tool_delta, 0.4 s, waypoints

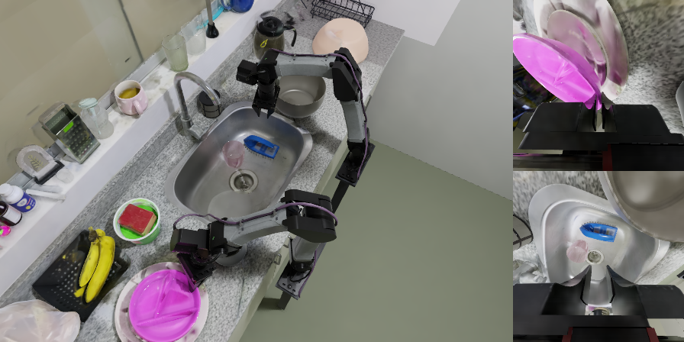R 30 962 824, 3 97 25, 97 4 -26, 30. L -185 998 198, -48 83 -28, 66 55 50, 6. Camera 1223, 0 86 51, 100 0 0

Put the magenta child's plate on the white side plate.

R500500500500500500501 L503483509503503501494
